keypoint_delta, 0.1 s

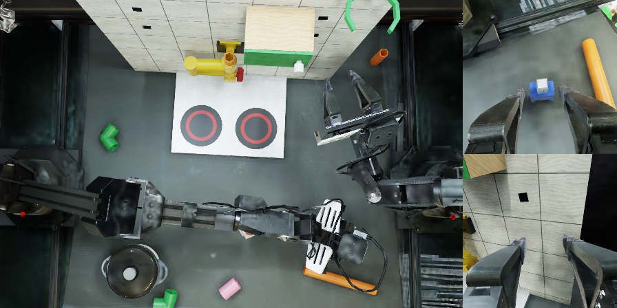R 196 702 202, -28 2 96, 96 3 28, 40. L 260 886 -119, 75 61 -24, -31 0 -95, 39. Camera 949, -1 100 9, 100 1 0

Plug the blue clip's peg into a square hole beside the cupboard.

R500500500496500499504500501 L506477492509493505506492496
